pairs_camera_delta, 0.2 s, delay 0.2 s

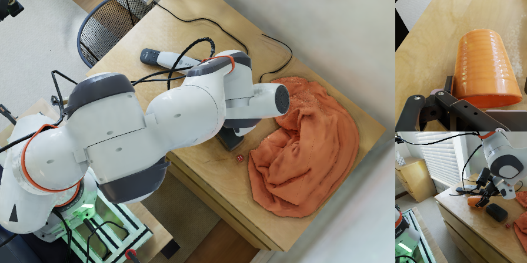R -6 -77 1306, -61 0 80, 29 -93 22, 89. Camera 1281, 0 -24 -97

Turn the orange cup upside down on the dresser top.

position x=-12 y=-4 z=-28 rotation rx=-6.7 ry=+20.3 rz=-5.4 grip=-1
